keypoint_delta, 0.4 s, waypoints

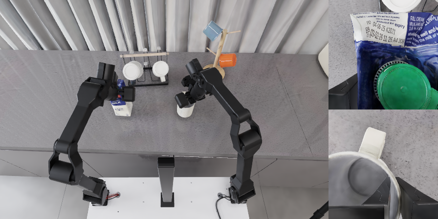R 117 773 535, -13 96 26, 90 1 44, 4. L -220 697 520, 5 81 58, 100 0 -8, 57. Camera 870, -2 85 53, 100 2 0

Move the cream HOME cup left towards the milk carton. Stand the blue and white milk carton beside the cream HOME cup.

R461507501503500501495499498 L547507500506500492517500504
